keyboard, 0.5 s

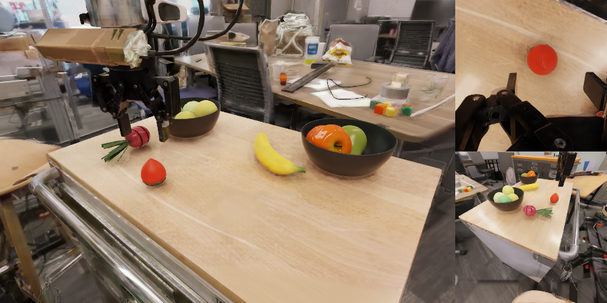R -146 192 428, 1 100 0, -94 1 33, 72. Camera 292, -2 47 88, 100 3 0

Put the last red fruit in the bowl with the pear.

> f54 s1
